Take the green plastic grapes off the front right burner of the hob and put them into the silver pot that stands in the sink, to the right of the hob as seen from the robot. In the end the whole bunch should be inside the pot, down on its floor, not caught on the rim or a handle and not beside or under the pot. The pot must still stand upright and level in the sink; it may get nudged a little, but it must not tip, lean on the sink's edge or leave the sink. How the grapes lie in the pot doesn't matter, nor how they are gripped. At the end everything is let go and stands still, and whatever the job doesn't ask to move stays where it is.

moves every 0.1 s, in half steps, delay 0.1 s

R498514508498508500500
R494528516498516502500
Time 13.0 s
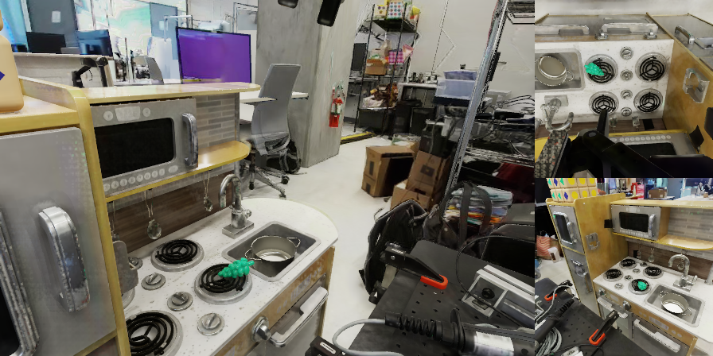C521 R507494349478597507440492421085e617413274

R491552530496530502500
R485572542494540504500
R483584550492546504500
R479590552492550504500
R481568540494540502500
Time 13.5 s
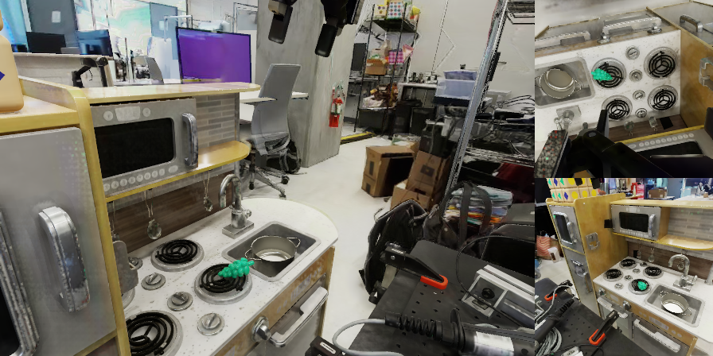C521 R505505355479597508424489436085e612412278

R481566538494540504500
R479568540494542504500
R483554534496536504500
R483562538494538504500
R481568540494542504500
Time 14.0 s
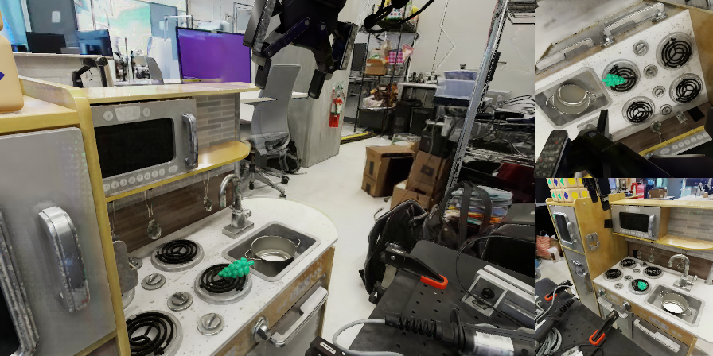C521 R503518361480598509412486455084e603411285

R483556536496536504500
R481564538494538504500
R481570542494542504500
R481556538496536502500
R479562544496538502500
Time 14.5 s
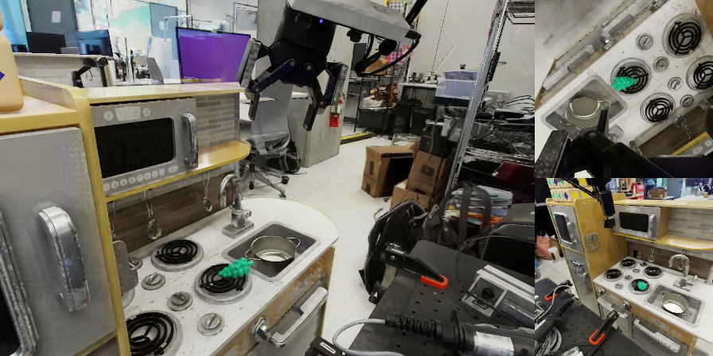C521 R501530367480598509404482479084e595412292

R477568548496542502500
R479554542498534502500
R477564544496536502500
R475570548496540502500
R479556542496534502500
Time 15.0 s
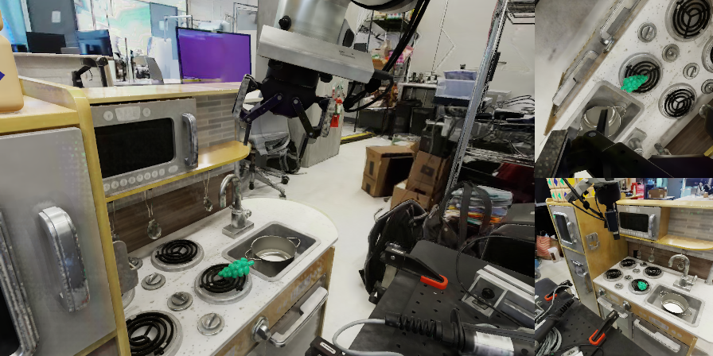C521 R499542372481598511402481502084e586415301

R477564546496538502500
R477570550496542504500
R481558546496534504500
R481568548496536502500
R479574550496540502500
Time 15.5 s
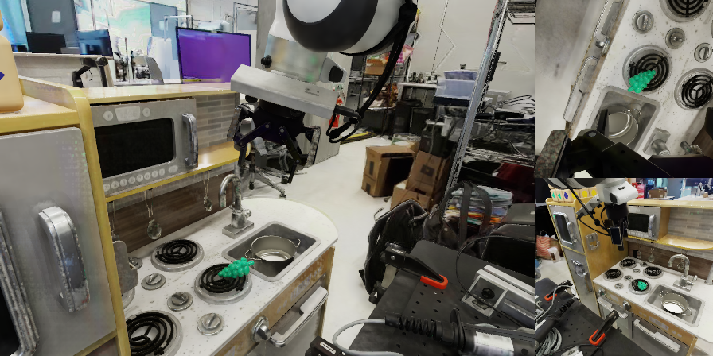C521 R497554378482598510405480524084e578420311

R481560544498534502500
R477568544496538502500
R475574544496540502500
R477560540498534502500
R475568542498536502500
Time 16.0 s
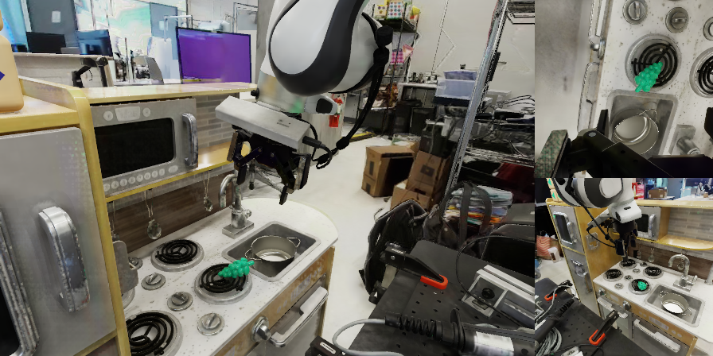C521 R495566384484598511414481547084e570427319

R475574544496542504500
R477560538498536504500
R477570540496538504500
R475576540494542504500
R477562536496536504500
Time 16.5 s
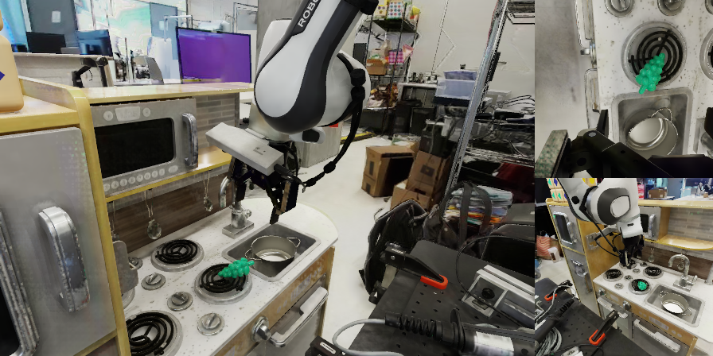C521 R493579389485598511426482565084e562435325

R475570538496540504500
R475576538496542504500
R477564532496536504500
R477564532498534504500
R477558530498532504500
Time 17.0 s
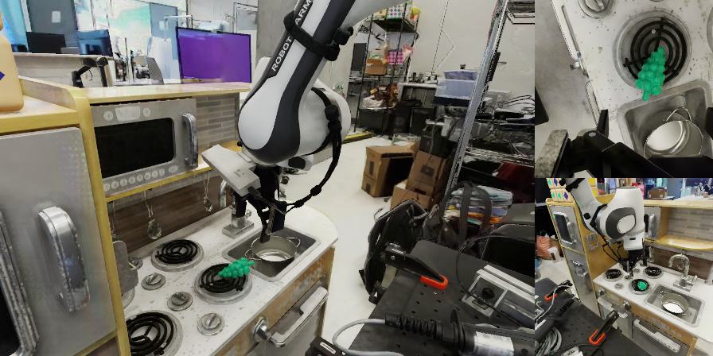C521 R491591393486599510443484580084e555445329

R478552528498532504500
R480546524498528502500
R482534522500522502500
R484528518500518502500
R486522516500516502500
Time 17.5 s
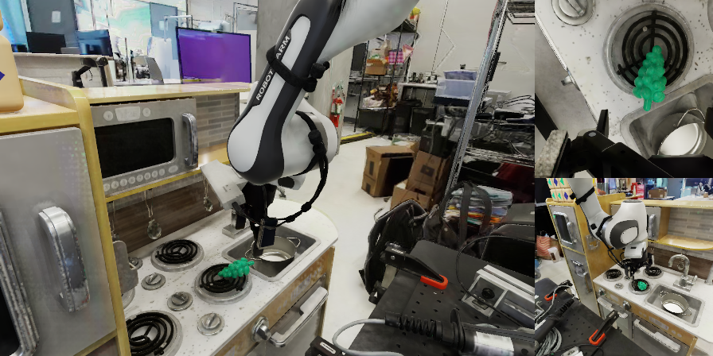C521 R490600395487599510455485588084e551452332

R488520514500514502500
R488520514500514502500
R488520514500514502500
R488520514500514502500
R490516512502512502500
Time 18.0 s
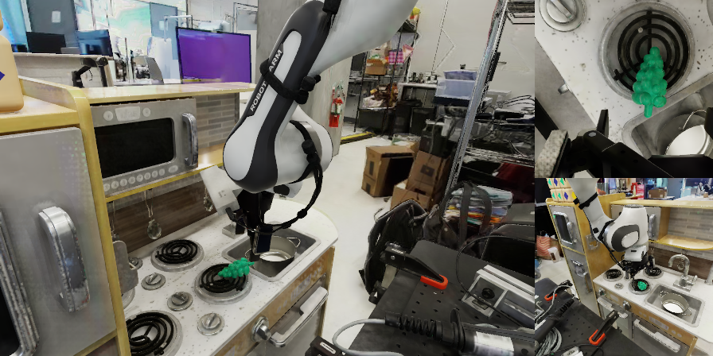C521 R489603396487599510461486591084e549455333

R490510510502510502500
R492504510502508502500
R492500510502506500500
R492498510
R492498508
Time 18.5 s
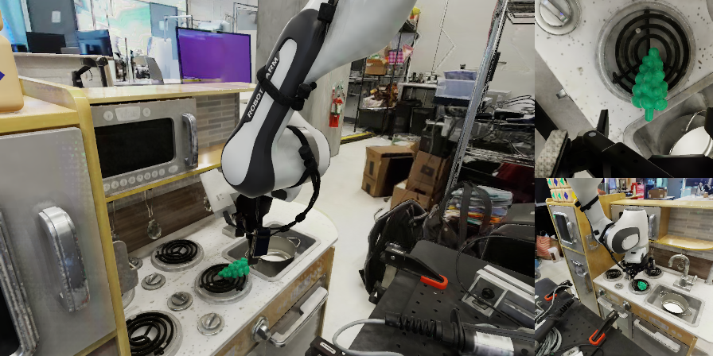C521 R489605397487599510463486592084e548457333

R494500506
R494500506
R496500506
R498500506
R498500506
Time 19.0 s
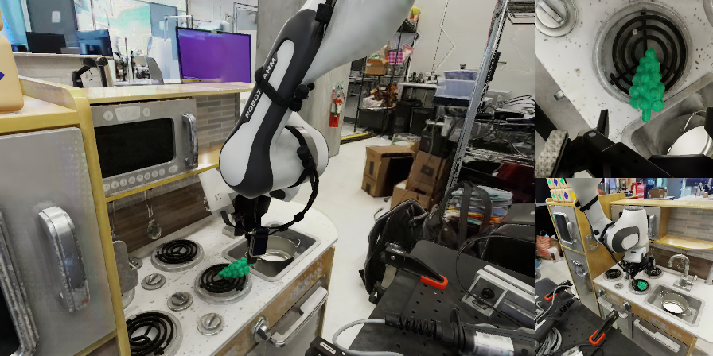C521 R488604397487599511463485592084e548457332

R498500504
hold
hold
hold
hold
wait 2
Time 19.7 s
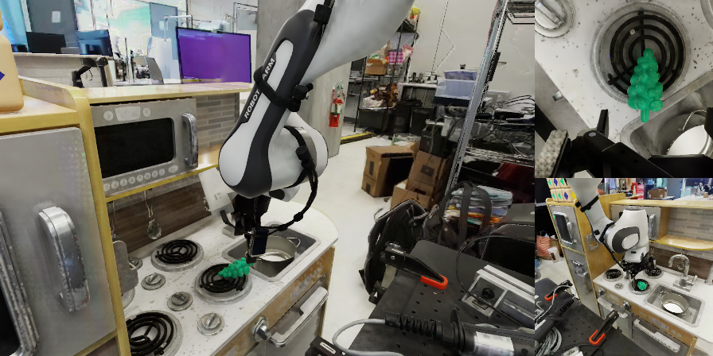C521 R488604398487599511464485592084e547458332

R500520500
R500538498
R500552500
R496554500
R492548504
